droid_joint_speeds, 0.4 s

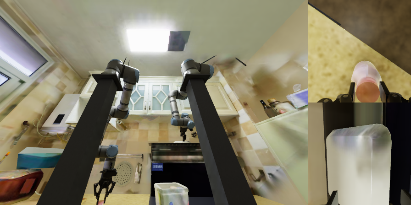R joints -79 -171 -107 57 82 96, 656 -354 524, 76 0 -65, -65 0 -76, 87. L joints -66 -211 -79 20 90 167, 354 313 89, 0 0 -100, -59 81 0, 38. Camera -459 -25 305, 83 1 55, 0 -100 0

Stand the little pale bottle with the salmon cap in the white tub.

[0.00, 0.00, 0.00, 0.00, 0.00, 0.00, 0.00, 0.00, 0.09, -0.14, 0.05, 0.00, 0.00, 1.00]
